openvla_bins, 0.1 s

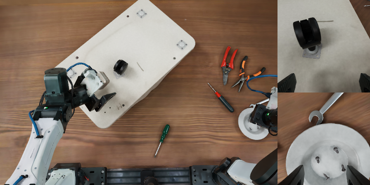R 438 97 865, 3 14 99, 92 38 -8, 48. L -110 -22 789, 67 -32 68, 58 79 -21, 74. Camera 909, -1 -30 -95

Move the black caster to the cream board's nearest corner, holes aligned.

128 129 131 125 125 127 108 132 121 132 127 129 131 178
